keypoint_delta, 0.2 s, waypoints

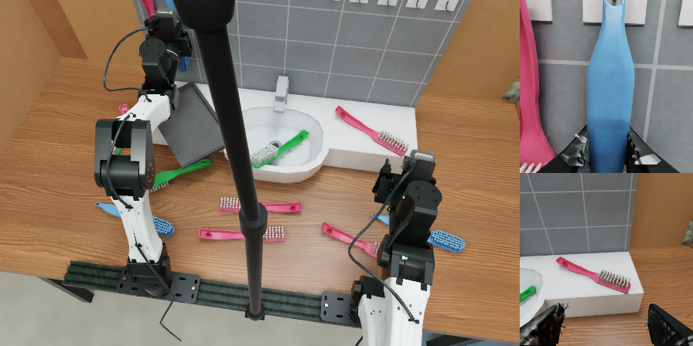R 302 695 428, 23 25 94, 97 1 -23, 57. L -220 632 835, 9 -19 98, 100 -1 -9, 26. Camera 981, 0 86 51, 100 0 0

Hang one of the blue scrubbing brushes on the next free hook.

R500500500504500499496500501 L500500501518501498483499501
